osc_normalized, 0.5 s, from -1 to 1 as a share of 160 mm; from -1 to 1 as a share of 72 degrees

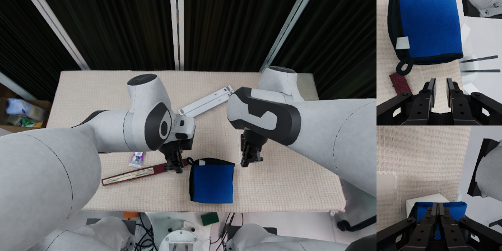R 267 -204 134, -54 9 -84, -84 -20 51, 2. L 237 18 157, -42 -26 -87, -91 12 41, 15. Camera 106 -10 857, 36 1 -93, 5 -100 1

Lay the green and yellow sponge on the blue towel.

[0.808, -0.125, 0.026, 0.158, -0.124, 0.166, -0.53, 0.249, 0.343, -0.067, 0.028, -0.038, 0.002, -1.00]
